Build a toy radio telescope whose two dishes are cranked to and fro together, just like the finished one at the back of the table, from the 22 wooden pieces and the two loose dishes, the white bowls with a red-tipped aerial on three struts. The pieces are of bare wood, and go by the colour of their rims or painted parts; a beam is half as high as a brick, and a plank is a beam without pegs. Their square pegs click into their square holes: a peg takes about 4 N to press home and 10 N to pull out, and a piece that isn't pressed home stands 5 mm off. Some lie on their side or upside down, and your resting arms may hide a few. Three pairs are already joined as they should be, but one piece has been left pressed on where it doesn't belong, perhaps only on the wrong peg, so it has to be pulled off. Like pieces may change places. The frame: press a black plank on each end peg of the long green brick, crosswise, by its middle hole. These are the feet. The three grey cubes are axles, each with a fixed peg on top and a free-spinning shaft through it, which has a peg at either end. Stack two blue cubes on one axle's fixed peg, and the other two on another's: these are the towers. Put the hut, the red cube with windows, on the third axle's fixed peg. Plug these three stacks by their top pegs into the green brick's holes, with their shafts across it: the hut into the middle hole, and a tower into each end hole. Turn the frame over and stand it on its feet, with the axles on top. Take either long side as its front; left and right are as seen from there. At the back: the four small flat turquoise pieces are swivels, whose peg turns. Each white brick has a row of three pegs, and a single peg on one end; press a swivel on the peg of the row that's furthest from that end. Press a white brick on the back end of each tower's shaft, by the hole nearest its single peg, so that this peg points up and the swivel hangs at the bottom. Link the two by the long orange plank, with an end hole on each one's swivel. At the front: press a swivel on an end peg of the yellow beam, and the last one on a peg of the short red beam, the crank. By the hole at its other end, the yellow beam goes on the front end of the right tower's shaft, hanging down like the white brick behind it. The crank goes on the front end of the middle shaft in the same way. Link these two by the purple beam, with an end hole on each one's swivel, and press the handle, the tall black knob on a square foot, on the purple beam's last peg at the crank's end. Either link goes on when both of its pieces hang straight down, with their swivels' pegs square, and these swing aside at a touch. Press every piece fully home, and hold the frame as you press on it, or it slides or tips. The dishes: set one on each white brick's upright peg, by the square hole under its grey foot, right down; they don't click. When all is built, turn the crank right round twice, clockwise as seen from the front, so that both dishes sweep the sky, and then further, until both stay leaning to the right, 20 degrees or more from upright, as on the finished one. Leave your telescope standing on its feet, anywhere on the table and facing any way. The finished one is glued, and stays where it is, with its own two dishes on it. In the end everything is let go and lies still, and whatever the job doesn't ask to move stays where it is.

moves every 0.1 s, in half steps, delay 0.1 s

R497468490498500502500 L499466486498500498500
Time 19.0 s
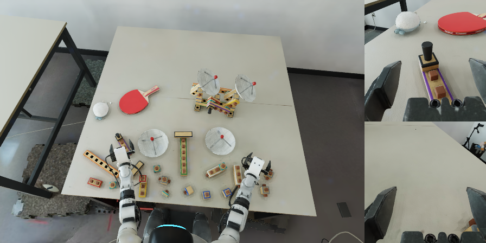C562 R601749334554521581584482449084e556724261 L428746354470511595595500530084e451730267

R495436478 L496434474494500498500
R484414465497498512500 L497418452486500495500
R475414458493496519500 L500424438477500492500
R474430444490498525500 L497444426471498488500
R472452442488498525500 L493464426469498488500
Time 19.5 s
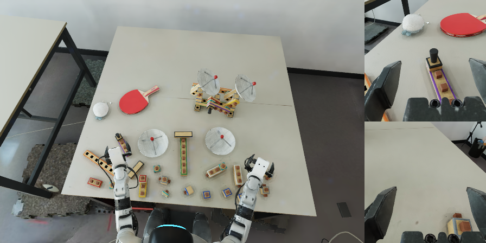C562 R599737328552528581586486450084e559728251 L427734346471521593595499530084e448733260

R476468447490498525500 L492482434471498490500
R488482465493500517500 L491496457480498493500
R492488468493500513500 L492498464484498495500
R496490468493500511500 L492496468486498497500
R494490468495500510500 L492494466486498497500
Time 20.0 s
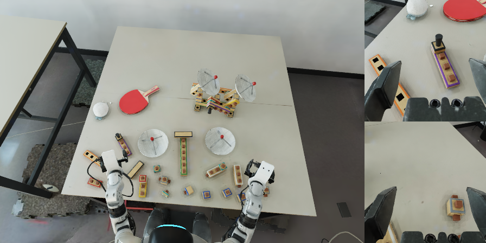C562 R594730319545540580588495453084e560728248 L427730335472538588595498531084e446733259

R496492472495502510500 L492496470488498497500
R498494476495502508500 L490496477490498497500
R499496480495500508500 L491498479490498497500
R499494482497500508500 L493498480490498499500
R499494482496502506500 L493500478490498499500
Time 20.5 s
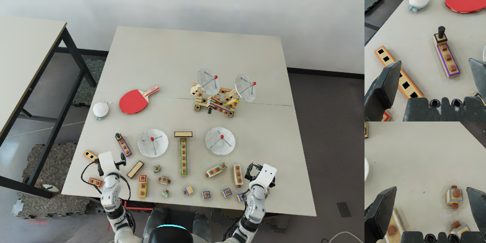C562 R592728315542545579589499454084e561727248 L426728330474545585595498531084e445731261

R499494482496502506500 L493500480492498499500
R501498486 L493502486494498498500
R501500492 L493502492
R504502496 L496502496
R504502496 L496502498
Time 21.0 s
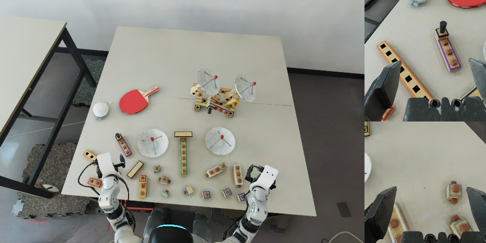C562 R591727313540547578589500454084e561727249 L426727328474548584595498531084e445731262

R504502496 L496502498
R504502496 L496502498
R504502498 L496502498
L498504498
hold
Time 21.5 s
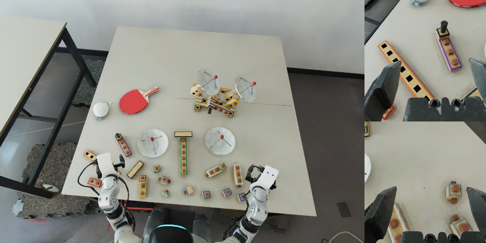C562 R592727313541547578589501453084e561727249 L425727328473548583595498531084e445731262

hold
hold
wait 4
L523510484500506500473
L544522467500512500473
L556522462500516500484
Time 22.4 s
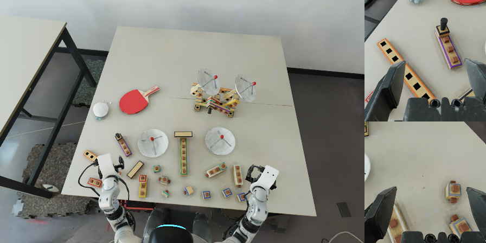C562 R592727313541548578588501453084e561727249 L427729326475549583595498530067e445732260

L562520462500518500500
L567522459500520500500
L566522461500520500500
L566520461502520500500
L568522461502520500500
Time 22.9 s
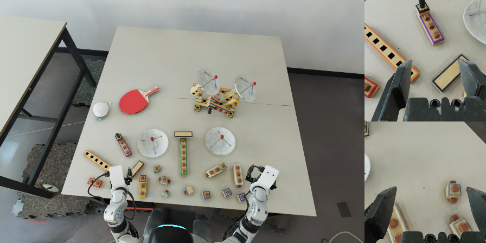C562 R592727313541548578588501453084e561727249 L439736316484551585598499519058e448737249

L566520463502520500500
L564518468502520498500e487498433
L558518472504518498500e480492435
L554520474502516496500
L547512481504512496500
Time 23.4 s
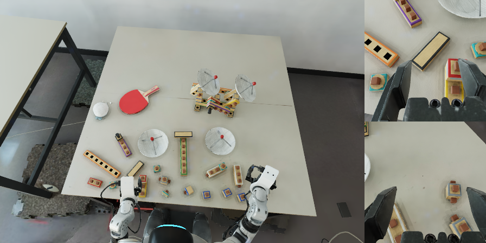C562 R592727313541548578588501453084e561727249 L451742308496552585600499506058e447738235

L529506486504506500500
L520510493502506500500
L514512499e481490485
L510516501e479488487
L510518499
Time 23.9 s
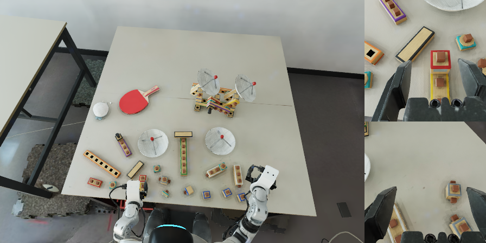C562 R592727313541548578588501453084e561727249 L456745306500551586600499500058e445737229

L514518499500502496500
L508516499
L506516500
L504510498
L502506498
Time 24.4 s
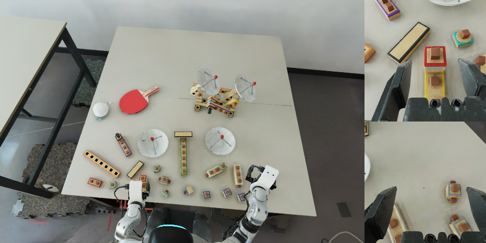C562 R592727313541548578588501453084e561727249 L458748306502551586600498499058e444736228

Le492496497
Le492496499
hold
L502502496
hold
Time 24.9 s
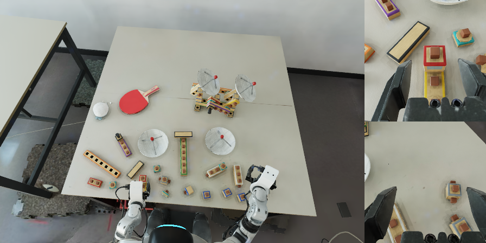C562 R592727313541548578588501453084e561727249 L458749306502551586600498499058e443735228

hold
hold
hold
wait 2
L501514512498504500500
L501526522
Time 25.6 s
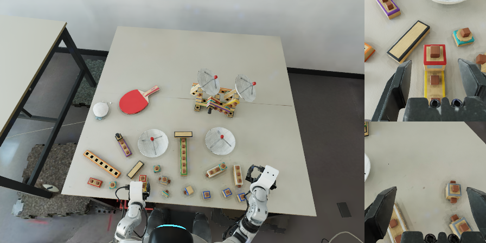C562 R592727313541548578588501453084e561727249 L458749306502551586600498499058e443735228

L499530522
L497528520
L499522518500502502500
L499518518
L499516514
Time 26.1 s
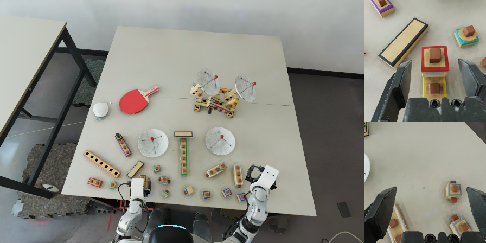C562 R592727313541548578588501453084e561727249 L459754310504552585600497497058e442735230

L499510510
L499510510
L499510512500502502500
L499512514
L499510512
